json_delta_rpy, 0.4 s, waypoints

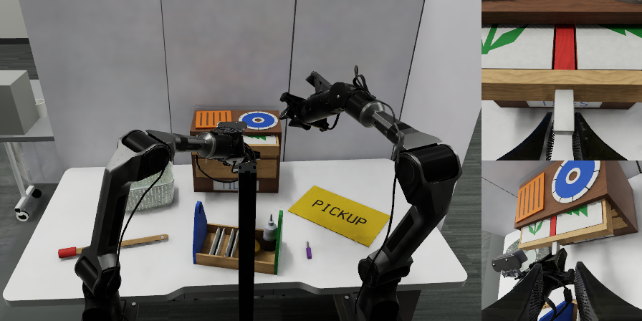R 352 -134 356, 68 46 -57, 1 -78 -63, 26. L 427 4 189, 76 -4 -64, -6 -100 0, 14. Camera -657 28 870, 84 -3 -54, -4 -100 0

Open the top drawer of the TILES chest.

{"right": {"position": {"x": -0.1, "y": 0.0, "z": 0.0}, "grip": 0.25}, "left": {"position": {"x": -62.1, "y": 2.8, "z": 7.9}, "rotation": {"roll": -0.1, "pitch": -0.5, "yaw": 0.1}, "grip": 0.07}}
